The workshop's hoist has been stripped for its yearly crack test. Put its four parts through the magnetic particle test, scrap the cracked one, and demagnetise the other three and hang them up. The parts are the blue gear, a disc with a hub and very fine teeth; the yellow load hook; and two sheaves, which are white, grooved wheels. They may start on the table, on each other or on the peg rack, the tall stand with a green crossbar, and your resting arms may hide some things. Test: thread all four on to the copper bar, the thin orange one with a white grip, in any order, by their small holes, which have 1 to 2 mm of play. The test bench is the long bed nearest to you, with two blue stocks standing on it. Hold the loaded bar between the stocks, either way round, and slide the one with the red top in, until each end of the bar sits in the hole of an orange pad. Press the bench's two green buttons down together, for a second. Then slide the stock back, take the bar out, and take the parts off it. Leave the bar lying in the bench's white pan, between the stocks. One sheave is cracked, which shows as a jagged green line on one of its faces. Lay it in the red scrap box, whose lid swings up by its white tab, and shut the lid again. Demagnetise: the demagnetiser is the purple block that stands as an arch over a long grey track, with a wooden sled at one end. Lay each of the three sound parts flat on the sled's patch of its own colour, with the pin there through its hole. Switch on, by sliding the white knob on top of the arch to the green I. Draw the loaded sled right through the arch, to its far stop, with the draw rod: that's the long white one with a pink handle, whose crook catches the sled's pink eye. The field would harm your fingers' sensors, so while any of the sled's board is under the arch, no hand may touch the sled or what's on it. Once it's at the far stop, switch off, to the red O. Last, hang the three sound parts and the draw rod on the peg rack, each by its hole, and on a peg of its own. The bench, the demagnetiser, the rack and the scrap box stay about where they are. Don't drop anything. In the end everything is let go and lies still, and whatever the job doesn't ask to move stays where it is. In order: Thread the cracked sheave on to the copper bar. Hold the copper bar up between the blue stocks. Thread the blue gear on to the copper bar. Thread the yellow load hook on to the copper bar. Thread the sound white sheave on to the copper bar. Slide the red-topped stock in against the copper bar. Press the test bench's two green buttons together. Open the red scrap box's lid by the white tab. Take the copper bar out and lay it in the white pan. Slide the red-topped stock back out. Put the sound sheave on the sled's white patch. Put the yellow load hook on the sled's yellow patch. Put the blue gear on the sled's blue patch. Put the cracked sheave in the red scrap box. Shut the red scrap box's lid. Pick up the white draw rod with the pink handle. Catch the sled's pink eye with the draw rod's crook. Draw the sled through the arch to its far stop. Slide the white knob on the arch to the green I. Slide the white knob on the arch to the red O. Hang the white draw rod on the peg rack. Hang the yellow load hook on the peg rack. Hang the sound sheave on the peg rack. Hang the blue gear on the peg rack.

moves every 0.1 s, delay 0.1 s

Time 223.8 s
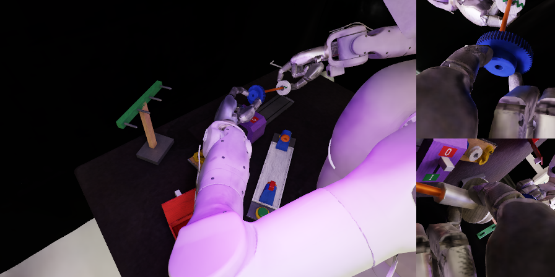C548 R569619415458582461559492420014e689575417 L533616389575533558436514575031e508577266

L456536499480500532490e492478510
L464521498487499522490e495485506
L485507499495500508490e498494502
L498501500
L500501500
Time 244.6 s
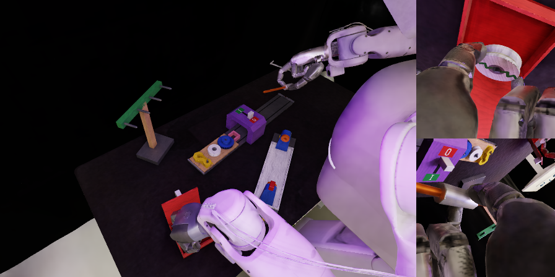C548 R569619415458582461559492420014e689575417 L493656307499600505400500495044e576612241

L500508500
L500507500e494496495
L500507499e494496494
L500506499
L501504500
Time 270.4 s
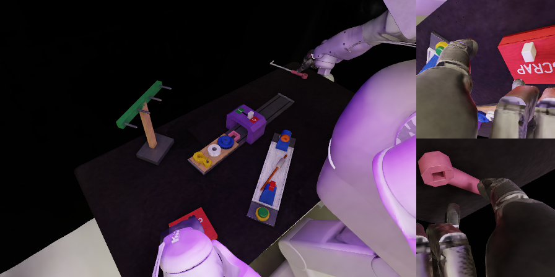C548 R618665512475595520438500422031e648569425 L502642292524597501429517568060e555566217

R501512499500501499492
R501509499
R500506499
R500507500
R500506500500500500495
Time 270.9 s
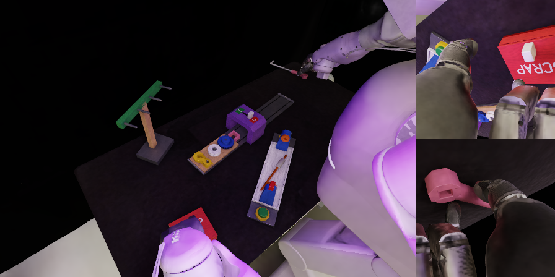C548 R618670512476595521437501422025e646573424 L502642292524597501429517568060e555566217

R500504500500500500495
R499502500500500501479
R499500499500500500481
R500500500500500500489
R500500501500500500489
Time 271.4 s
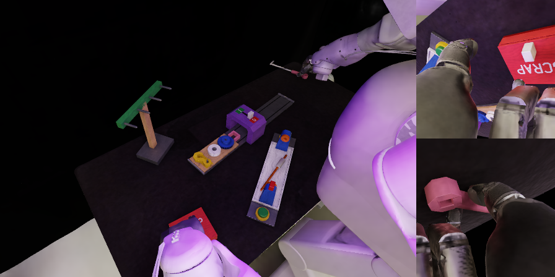C548 R618671512475595521437500422013e647573424 L502642292524597501429517568060e555566217

R500500500500500500489
R501482495
R503465492
R503458493e508451504
R503459492e505454500
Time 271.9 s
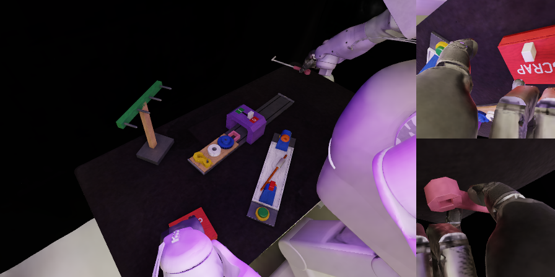C548 R619661509476595520437500422013e649564426 L502642292524597501429517568060e555566217

R501476497
R501495500
R500501500
hold
hold
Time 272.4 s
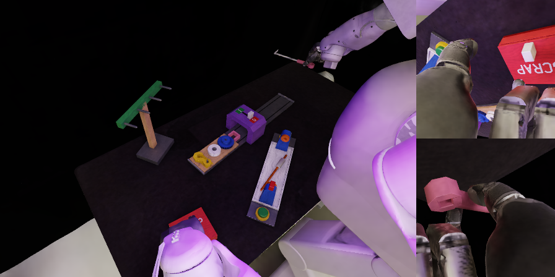C548 R619653508475595521437500422013e650554426 L502642292524597501429517568060e555566217

hold
R496502495499499500490e500500500
R484509483495495501490e502501500
R469516468491489503490e505503501
R456519453488484504490e507504501
R445516441487480505490e508505501
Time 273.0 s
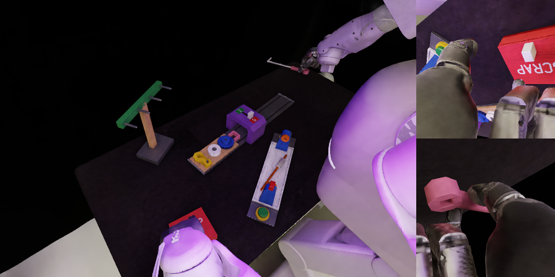C548 R606659494470595504451488414013e652555426 L502642292524597501429517568060e555566217

R438507432487476507490e509505501
R435496426489473508490e511505500
R436484426492472509490e511505500
R441473429494471509490e511505500
R448464434498472509490e511504500
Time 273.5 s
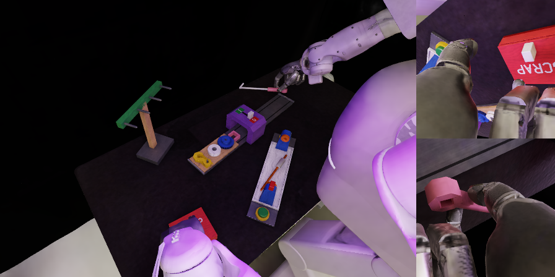C548 R572654453465588469503468405013e657557426 L502642292524597501429517568060e555566217

R458459443501475510490e511504500
R467459453503478509490e510503499
R476464464504482507490e508503499
R485472475504487505490e506502499
R492484486503493503490e504501500
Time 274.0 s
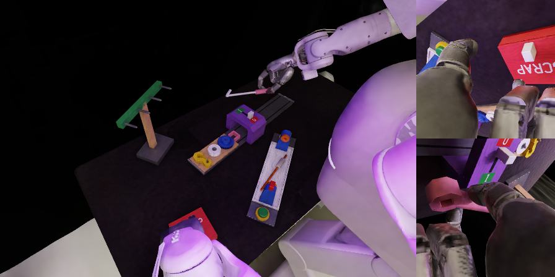C548 R556636431466585460541475412013e662559426 L502642292524597501429517568060e555566217

R497495495501497501490e501501500
hold
hold
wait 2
R499501497501499500490e499501500
R497504488502494498490e496503500
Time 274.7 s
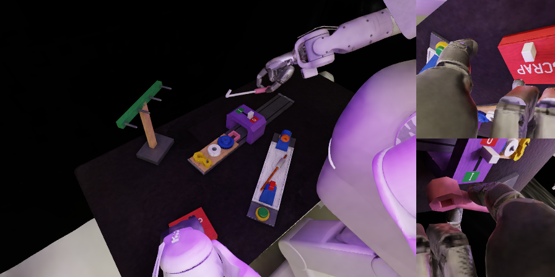C548 R555633428466585460546477414013e662560426 L502642292524597501429517568060e555566217

R495507476505487496490e490506501
R493510467508481494490e485509501
R492512461510478492490e481513500
R492513458512476492490e478516499
R492512459514475493490e477518498
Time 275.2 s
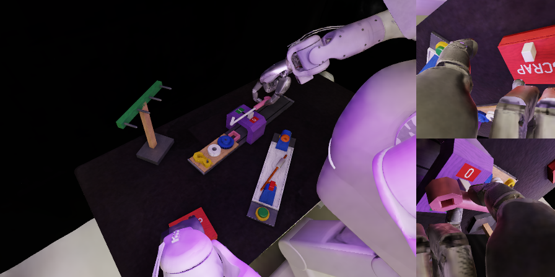C548 R552638412488593466569483430013e655564426 L502642292524597501429517568060e555566217

R491509463516476494490e476519496
R490506468518478495490e476521495
R488503473518481496490e477522493
R486499478518484498490e478522492
R486495483517487500490e481520491
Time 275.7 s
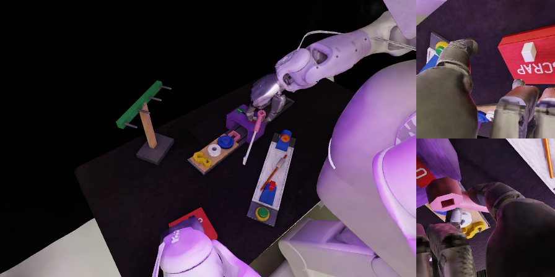C548 R545641394506600502592495462013e642576423 L502642292524597501429517568060e555566217

R487492488515491501490e484518491
R488491492512494501490e487515492
R491493494508496501490e490511494
R495496496505498501490e495506496
R498499498e498502499
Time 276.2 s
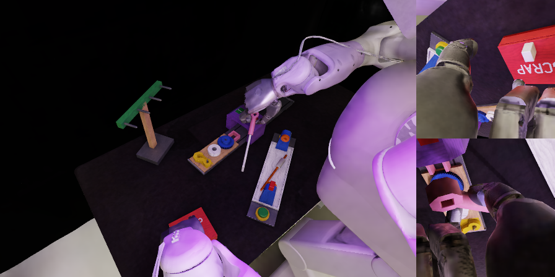C548 R540637390503597523596504472013e636583419 L502642292524597501429517568060e554567217

hold
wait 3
L500501503501499499500e498502501
L503503511504497495500e497509503
L505506523508494491500e495518505
L507507533511492488500e492524509
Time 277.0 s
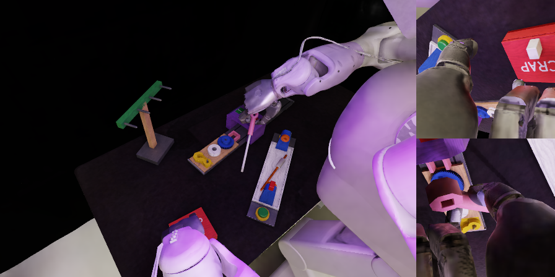C548 R540637390503597523596504472013e635584419 L503643296530595507427518566060e553569218

L510506541512491484500e489528512
L511504548512492482500e486530516
L512502551512493481500e483530519
L514499551511495480500e482527521
L514496549509497481500e482524522
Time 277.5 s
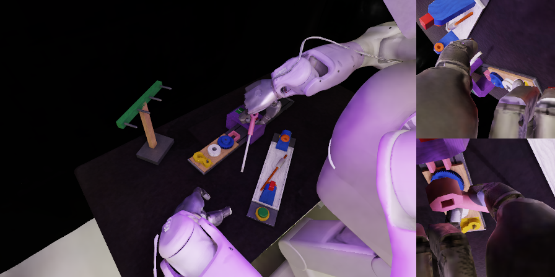C548 R540637390503597523596504472013e635584419 L509646321556576533426529560060e546584226

L512494543507499484500e482519522
L511493535505500487500e484514519
L508494526503501490500e488510515
L504496515502501494500e492506510
L501498506e497502503
